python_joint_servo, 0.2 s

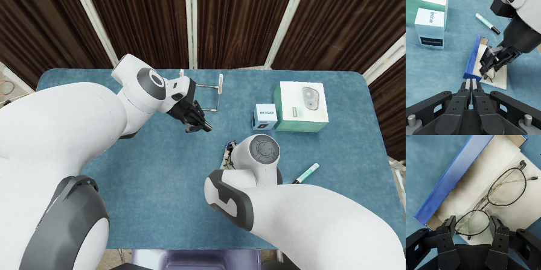R joints 23 26 1 -133 9 169 25, 514 -32 25, 15 10 -98, -81 -56 -18, 49. L joints -4 28 4 -111 -58 116 70, 585 90 128, -7 -74 -67, -96 -12 24, 1. Camera 264 35 853, 37 8 -93, 23 -97 1
right.servo_j([0.401, 0.452, 0.011, -2.320, 0.160, 2.952, 0.431])
right.gripper.move(0.049)
left.servo_j([-0.073, 0.491, 0.069, -1.935, -1.018, 2.032, 1.219])
left.gripper.move(0.001)

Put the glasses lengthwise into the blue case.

right.servo_j([0.392, 0.457, 0.016, -2.320, 0.161, 2.948, 0.420])
right.gripper.move(0.063)
left.gripper.move(0.000)
